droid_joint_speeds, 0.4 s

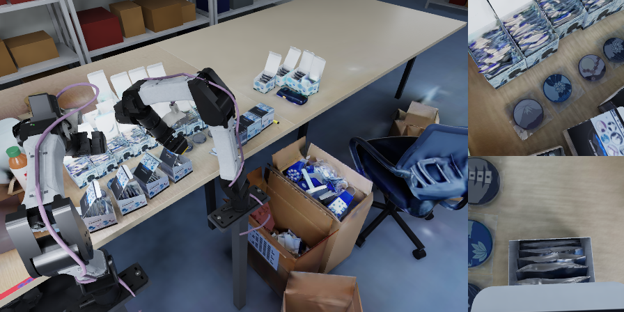R joints 27 99 82 -84 24 114, 272 -165 139, 3 -45 -89, -100 -10 1, 94. L joints -18 65 70 -52 10 7, 285 108 262, 59 -37 -72, -50 -87 4, 93. Camera -511 230 836, 57 -49 -66, -65 -76 -1

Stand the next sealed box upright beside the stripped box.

[-0.27, -0.17, -0.11, 0.10, 0.00, -0.31, 0.00, 0.00, 0.00, 0.00, 0.00, 0.00, 0.00, 0.00]
